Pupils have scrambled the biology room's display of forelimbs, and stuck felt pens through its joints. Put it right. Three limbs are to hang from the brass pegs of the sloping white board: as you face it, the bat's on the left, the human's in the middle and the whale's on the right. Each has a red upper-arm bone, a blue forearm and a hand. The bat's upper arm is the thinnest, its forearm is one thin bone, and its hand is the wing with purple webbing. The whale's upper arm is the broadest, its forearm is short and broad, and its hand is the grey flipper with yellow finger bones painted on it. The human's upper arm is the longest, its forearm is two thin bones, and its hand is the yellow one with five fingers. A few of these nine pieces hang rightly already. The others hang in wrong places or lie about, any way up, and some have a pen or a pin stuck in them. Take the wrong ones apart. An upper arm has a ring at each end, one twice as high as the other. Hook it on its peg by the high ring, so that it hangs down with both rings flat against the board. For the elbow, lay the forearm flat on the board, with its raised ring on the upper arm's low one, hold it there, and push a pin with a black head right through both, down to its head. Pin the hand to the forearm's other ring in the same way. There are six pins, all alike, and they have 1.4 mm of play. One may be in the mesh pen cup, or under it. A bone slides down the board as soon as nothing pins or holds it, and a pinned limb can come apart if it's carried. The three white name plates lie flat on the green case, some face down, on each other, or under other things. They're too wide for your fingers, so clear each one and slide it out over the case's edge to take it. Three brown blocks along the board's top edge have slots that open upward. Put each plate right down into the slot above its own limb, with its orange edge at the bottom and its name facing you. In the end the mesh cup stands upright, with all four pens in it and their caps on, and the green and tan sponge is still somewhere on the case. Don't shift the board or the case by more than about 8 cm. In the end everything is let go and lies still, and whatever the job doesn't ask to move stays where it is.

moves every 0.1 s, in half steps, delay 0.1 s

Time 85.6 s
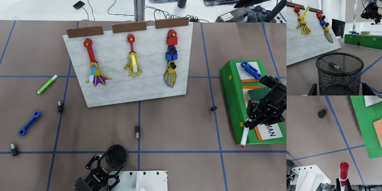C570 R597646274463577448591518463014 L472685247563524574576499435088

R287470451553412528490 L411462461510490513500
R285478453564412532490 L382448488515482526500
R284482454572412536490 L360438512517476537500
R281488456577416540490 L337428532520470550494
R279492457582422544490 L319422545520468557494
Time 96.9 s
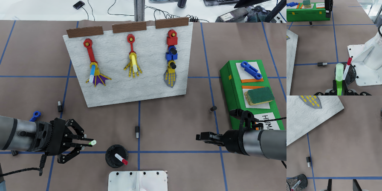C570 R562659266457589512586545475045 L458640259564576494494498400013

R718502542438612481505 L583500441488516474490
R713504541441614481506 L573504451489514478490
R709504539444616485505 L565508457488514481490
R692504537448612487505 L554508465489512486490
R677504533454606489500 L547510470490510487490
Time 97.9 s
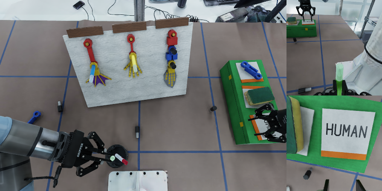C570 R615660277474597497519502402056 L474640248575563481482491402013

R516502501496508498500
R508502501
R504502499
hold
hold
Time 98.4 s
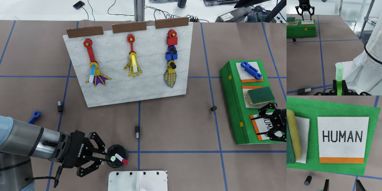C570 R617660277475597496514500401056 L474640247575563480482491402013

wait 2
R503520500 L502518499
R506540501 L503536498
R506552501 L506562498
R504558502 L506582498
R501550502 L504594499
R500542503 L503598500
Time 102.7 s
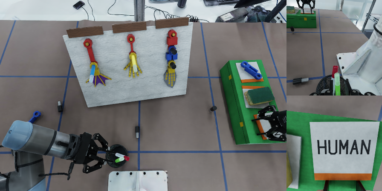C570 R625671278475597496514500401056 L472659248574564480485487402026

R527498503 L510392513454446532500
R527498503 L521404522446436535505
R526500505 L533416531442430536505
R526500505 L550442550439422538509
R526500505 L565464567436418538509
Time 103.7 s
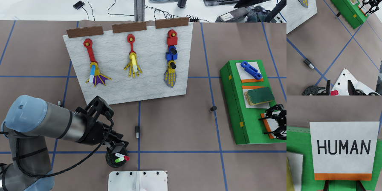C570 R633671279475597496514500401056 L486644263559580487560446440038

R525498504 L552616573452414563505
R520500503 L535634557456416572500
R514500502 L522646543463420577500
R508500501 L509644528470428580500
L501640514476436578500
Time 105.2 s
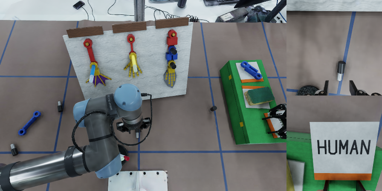C570 R637671280475597496514500401056 L492681276503598483599500516044

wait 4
R493482500 L503516510500508500500
R487464500 L507532520500516500500
R487442502 L512552526500522500500
R489428506 L513568530500526500500
R489428528504500495507 L512570526500522500500
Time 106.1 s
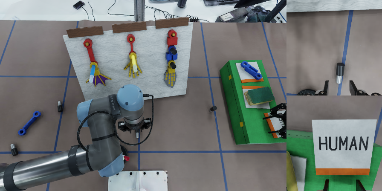C570 R636667280475597496514500401056 L493684277502598483599500511044

R485432551504498489507 L509568518500518500500
R476438592507494480519 L506562511500512500500
R467442629511490472519 L502558503500508500500
R462448650509486466523 L502542499500504500460
R461450659508484464521 L500528497500502500460
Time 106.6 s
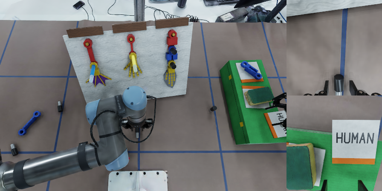C570 R633658290482598499516501401068 L494694279500598483600500502044

R467456639503486468517 L500516500500502500460
R471462619501488472513 L500508500
R480472580500492480506 L500506500500500500470
R488482551500494487500 L500502500500500500484
R494490529500498493500 L500502500500500500484
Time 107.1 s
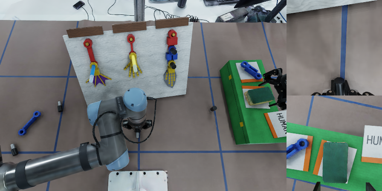C570 R628652309498600500523501403088 L495696279501598483600500501021

R496494515 L497502500500500500484
R499498508
R499498506 L497502500
L497502500
L497502500
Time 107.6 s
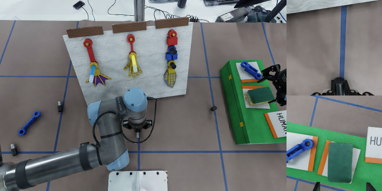C570 R628651311500600500523500403089 L495696279501599483600499501021

L496502498
L496502498
L496502498
L496502498
L496502498
L496502498
L496502498
L496502498
L496502498
L496502498
L496502498
R512518503 L496482498
R524534505500504500500 L496462498
R537560510 L499444498500506500490
R547580510500508500500 L504432499500514500490
R543584511500506500500 L513438500502530499490
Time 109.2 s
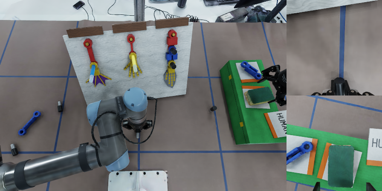C570 R630654312500600500522500403089 L495693278500598483600500500021

R536580508 L523446501503544498490
R524574505 L536462498505566496490
R515566504 L545476497506582495490
R508548501500502500460 L553486491506598495490
R506532501500502500460 L556494491505610496490
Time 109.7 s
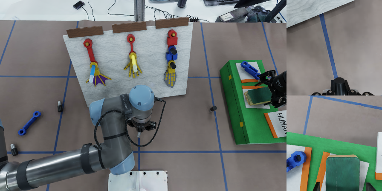C570 R635666313500600500520500402089 L499686278498599485597498474021

R503518500500502500460 L557498490503612498490
R503510500 L556502491504610499490
R501506502500500500467 L550510493501596502490
R501504502500500500481 L542518493500582503490
R501502502500500500485 L532530496499560506490
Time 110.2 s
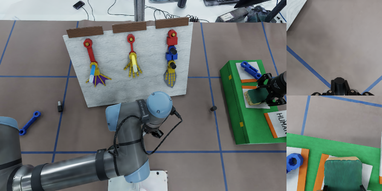C570 R635669313500600500519500402057 L507687277492599490568498427021

R500500500500500500485 L522538496498542507490
R500498500500500500485 L513544498498526507490
L507548500498514507490
L504536499499508506490
L503524500
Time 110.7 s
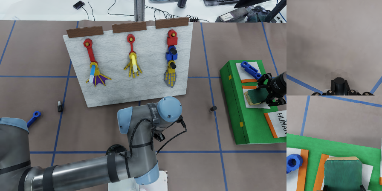C570 R635669313500600500519500402057 L510692276487599491551499414021

L502514499
L500506500
hold
hold
hold
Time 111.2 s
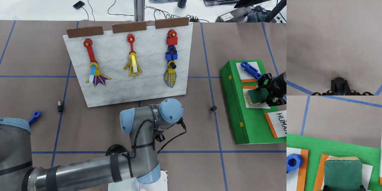C570 R635669313500600500519500402057 L510695276485599492549500413021

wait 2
R499486498500498500490 L500498500500500500514
R498470497500494500490 L500498500500500500514
R496454485500480500490 L500498500500500500514
R495444474500466500490 L500498500500500500514
R492440456500442500490 L500498500500500500513
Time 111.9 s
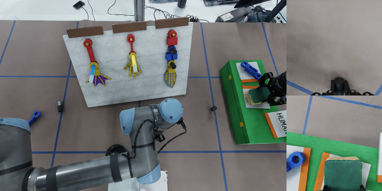C570 R635666313500600500523500403057 L510695276485599492549500413028

R489440441502422499490
R484452428502406499490
R481464417502394499490
R476484408500386497490
R474500405500382497490
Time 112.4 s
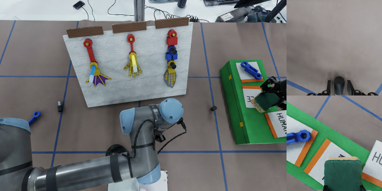C570 R633658304500600501559501419057 L510695276485599492549500413035

R470516403499380498490 L504480502
R469526401499380498490 L506458505
R472532409499390498490 L503430510505498494500
R474532415498398501490 L498410517510496490500
R479534431498418501490 L477398529522490476500
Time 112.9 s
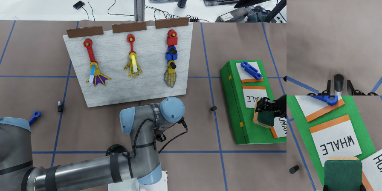C570 R629660290500600500595500468057 L511690277486599492549500413035

R484536445498434501490 L454394539535482467500
R489538461500456500490 L427380552547470453505
R494538475500470500490 L406366565559460441505
R496538485500484500490 L388356573562448436508
R501538492499490498490 L374348579565438434508
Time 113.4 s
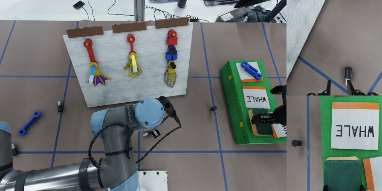C570 R626665282500600500600500500057 L504674283504599511559506420036

R501530494 L364356586565426437507
R502522496 L356366595563416441505
R500514500 L349390602563408448506
R500508500 L346412607565404454505
R500504500 L343442611569404462506
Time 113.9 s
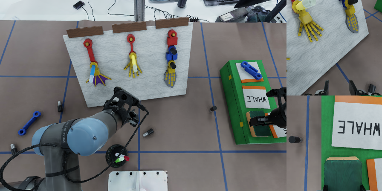C570 R626669282500600500600500503057 L484654297521584549587507451044

L341464615575404470505
L352486610576414478505
L360502604578424487500
L384512586570442493500
L407514569560458497500
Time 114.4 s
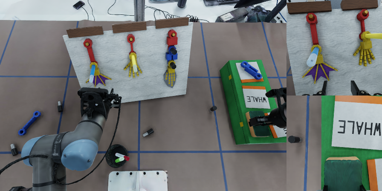C570 R626669282500600500600500503057 L461649315499557582600502500050

L439510545543474501500
L463508527526486501500
L480506513514492502500
L489506506507496500500
L494504502
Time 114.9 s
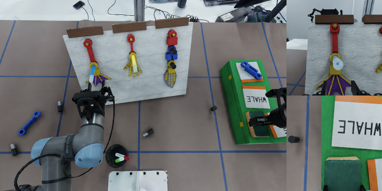C570 R626669282500600500600500503057 L452650322487539591599500514051

L496504501
L497504500
hold
hold
hold
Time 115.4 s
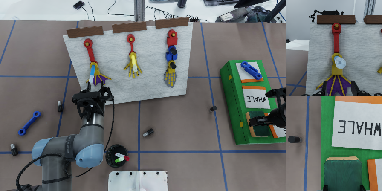C570 R626669282500600500600500503057 L451651322486537592599499515051

hold
hold
R500500500500502500526 L497500522
R500500500500502500526 L492502543
R500500500500500500526 L488506561
R500500500500500500526 L485510571
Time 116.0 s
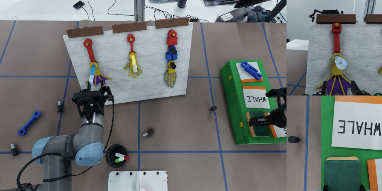C570 R626669282500600500600500503061 L451651324487538592599499515051

R500500500500500500519 L487514570
L487516567
L493512550501500502463
L495508534501500502463
L497504520501500502463
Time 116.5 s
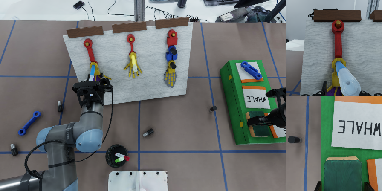C570 R626669282500600500600500503083 L449653333487538592599500515051

L498500511
L499498506500500500472
L499498506500500500484
L498498504500500500484
L500498503500500500484
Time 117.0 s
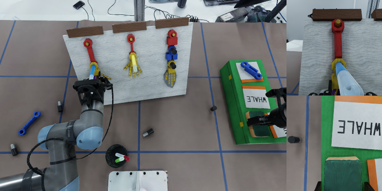C570 R626669282500600500600500503083 L449654334487537592599500514030

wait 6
R498478501
R498456501
R489420506501500502500
R483392508502500503500
R462362516506500508500
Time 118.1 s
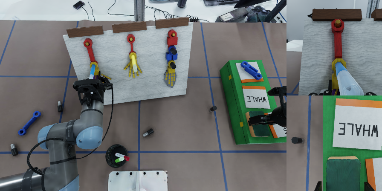C570 R625665282500600500600500503083 L449654335487537592599500514030

R443340525510500513500
R428324531514500515500
R415314536516498518500
R409308538519498518495
R405306540520496520495
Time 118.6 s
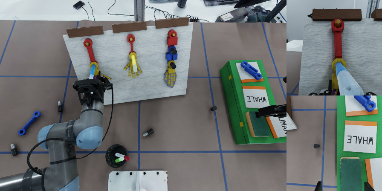C570 R617641286494600505600506503083 L449654335487537592599500514030

R397310542523492521493
R388314543524488519490
R375326546528482517494
R364336549530478517500
R349350552534474515494
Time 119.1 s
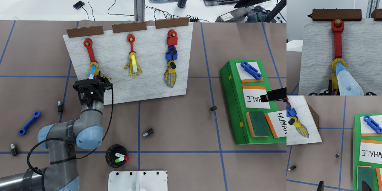C570 R600613293483597516598516509076 L449654335487537592599500514030

R338364553535472514500
R326380557534472512495
R316392557536472511495
R307408556533474511494
R303420557533476511494
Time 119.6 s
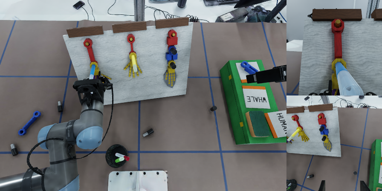C570 R576593301473592530595519526070 L449654335487537592599500514030

R297434559532480509493
R294446558529484509494
R289456557526488508494
R287466556525490507494
R285478553519494506494
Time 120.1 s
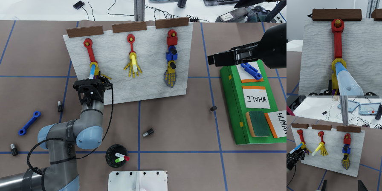C570 R545583310465584541590518539062 L449654335487537592599500514030

R284490551515498504494
R285506545507500500493
R285518543502502499494
R286536537494504495493
R289550532488506491493
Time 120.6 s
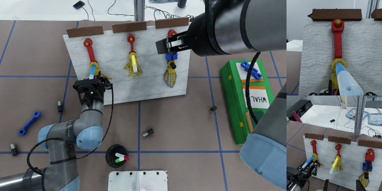C570 R513583318464581546590517541055 L449654335487537592599500514030

R293570524479508486493
R299584517472508483494
R308604510464510479493
R317618502457512475494
R329634495449516471494
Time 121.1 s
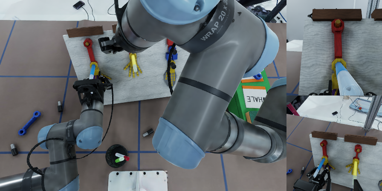C570 R483594322471588538592515536047 L449654335487537592599500514030

R339644488442518469495
R358644483441522467495
R373640480439524465500
R398618481448522467500
R417596482456520471500
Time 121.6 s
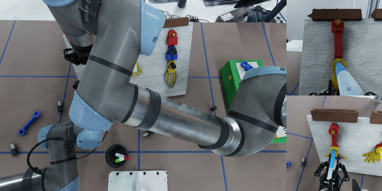C570 R460615321489599512597508523041 L449654335487537592599500514030

R445564486469514478500
R464538489480510487500
R481520492490506493500
R491510494495502496500
R494504495
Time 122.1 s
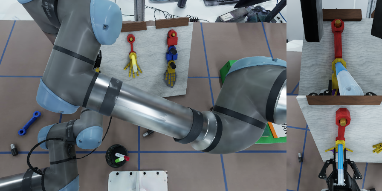C570 R452624320500600497599500515040 L449654335487537592599500514030

R495502496
R498500497
hold
hold
hold
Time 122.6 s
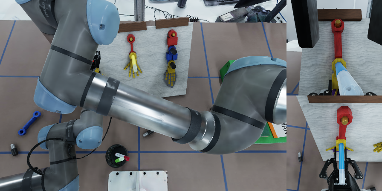C570 R451625319501600496599500515040 L449654335487537592599500514030

hold
R500512513
R498526524501502502500
R498544534
R499560543503504500500
R503566540
R505568534
R508564524
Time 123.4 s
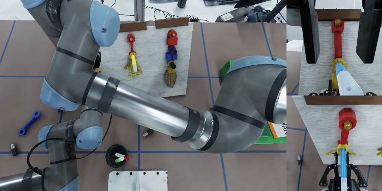C570 R450630323500600497599501515040 L449654335487537592599500514030

R506562515
R506548508502502499461
R505536504499502498461
R505524504499502498461
R505516504
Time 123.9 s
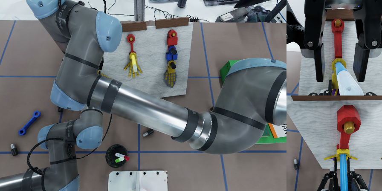C570 R450637325500600498599500514034 L449654335487537592599500514030

R507512502499500498473
R504508502500500500486
R504506502500500500486
R504506502500500500487
R504506502
R504506502
R504506502
R504504502
R504504502
R504504502
R504504502
R504504502
R504504502
R504504502
R504504502
R504504502
R504504502
R504504502
R504504502
R504504502
R504504502
R506496495497500500490
R508488487494500499490
R509480478490500497490
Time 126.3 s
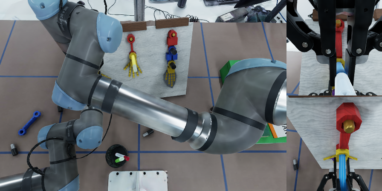C570 R450638325500600497599500514014 L449654335486537592599500515030

R509474471489500498490
R508470467486500498490 L497506500
R504464465486500498490 L497508500
R508466474487498500490 L497508500
R515470484490500500490 L497508500
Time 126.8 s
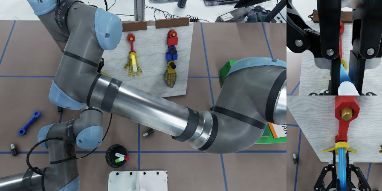C570 R452636321502600491599500514014 L449653335487537592599499514030

R524478492 L497508500
R532484499 L497508500
R556490505 L499506498
R576496511
R584496512
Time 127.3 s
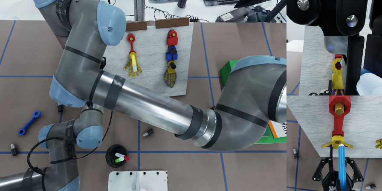C570 R455632319501599488599500514014 L449654335487537592599500515030

R590496513
R570498510
R549498509
R529500506
R516500505
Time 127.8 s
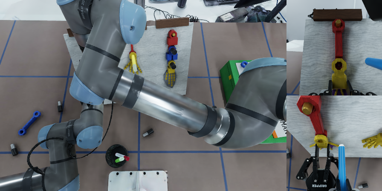C570 R466632320501599487599501514014 L449654335486537592599500515030

R511500504
R508500504
R505500504
R502500503
hold
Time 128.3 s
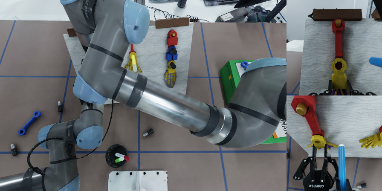C570 R467632320501599487599500514014 L449654335486537592599500515030

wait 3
L500498487
L501494474
L496502458492502499490
L488510447485502496490
L471530424470506493490
L457548405456508491490
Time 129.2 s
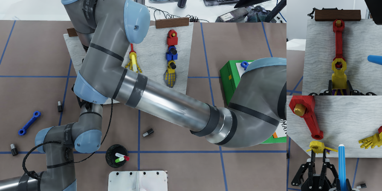C570 R468632321502599487599500514014 L449654331487540591599500514030

L441568380442512489490
L428582356429514488490
R501502477493492498490 L419590341423516490490
R502506456484486495490 L414594330417516492490
R507512415467478489490 L410596325416516495490
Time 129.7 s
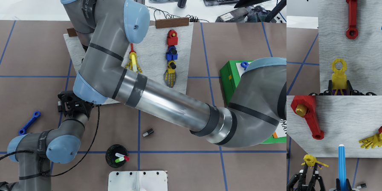C570 R467632320502599487599500515014 L440664313495566575600497509030

R510516383452470486490 L410596322415516496490
R513522346435466483490 L413592333420514497490
R514524320422464483490 L418586342424512499490
R513524303412468483490 L432580371438508501490
R515524295406472485490 L445574399451506501490
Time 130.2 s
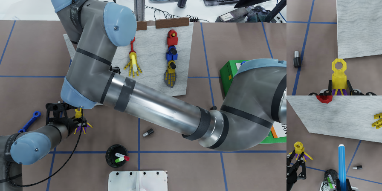C570 R469635302513592463595499530014 L427678287502591541600498502030

R514524290406480488490 L460566430467504502490
R513522289406488490490 L471564454478504504490
R510520303414496494490 L481560474485502504490
R508520317423500497490 L486558485491502504490
R506516351437504499490 L492544493495500504490
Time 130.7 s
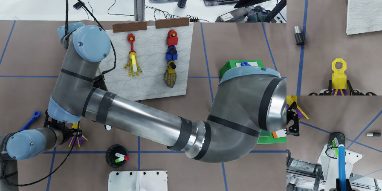C570 R471638271524563426592510538014 L421688277501597524600499500030

R505514379451506501490 L496530495
R502510419468504501490 L498520497
R502506449481504502490 L499512498
R504506472490502500490 L497508500
R505506486 L498504501
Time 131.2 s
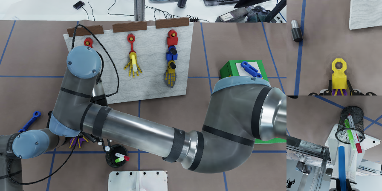C570 R471640254522545413592519533014 L421692276500597523600500499030

R505506494
R505506496
R506506498
R504504499
R503504500
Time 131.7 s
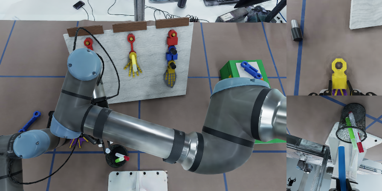C570 R472640253522543412593519532014 L421693276500597523600500500030

hold
hold
hold
hold
R502518499 L500500500500500500514
R505536496 L500500500500502500514
